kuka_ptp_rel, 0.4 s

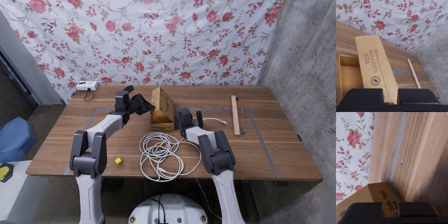R joints 19 139 96 15 14 87, 623 -37 55, 89 4 -45, -43 -21 -88, 0. L joints -5 124 95 10 34 -35, 577 83 176, 73 -63 -26, -32 -65 69, 0. Camera -100 -29 837, 70 3 -71, 3 -100 -2

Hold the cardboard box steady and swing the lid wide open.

R: PTP_REL {A1 -1.81, A2 -0.95, A3 -1.57, A4 0.49, A5 -1.21, A6 -0.56}
R: GRIP(1.4)
L: PTP_REL {A1 3.94, A2 -0.77, A3 -0.57, A4 0.78, A5 0.34, A6 -0.32}
